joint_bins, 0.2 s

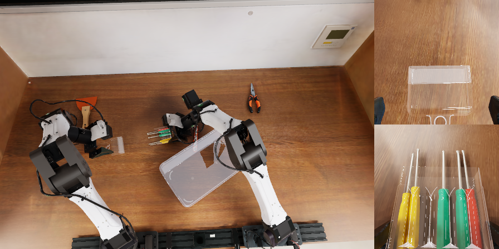R joints 27 146 111 -37 -48 -66, 418 103 15, -16 75 -64, 98 19 -2, 75. L joints 28 127 97 -72 35 113, 374 344 58, 10 -61 -78, -98 -18 2, 91. Camera -1 55 940, 45 -3 -89, -5 -100 1

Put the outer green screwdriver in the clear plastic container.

128 127 128 128 132 131 164 122 127 122 132 131 119 249
